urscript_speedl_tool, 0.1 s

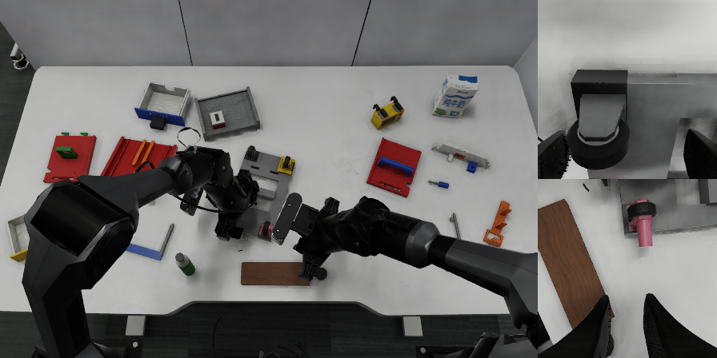R 60 751 228, -32 93 18, 37 -5 93, 21. L -52 822 300, 24 97 -6, 28 -1 96, 75. Camera 840, 0 90 43, 100 0 0

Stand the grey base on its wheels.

speedl(in_tool([0.000, 0.000, 0.000, 0.00, 0.00, 0.00]), a=5) # right
rq_move(199) # right
speedl(in_tool([0.000, 0.000, 0.000, 0.01, 0.09, -0.01]), a=5) # left
rq_move(167) # left
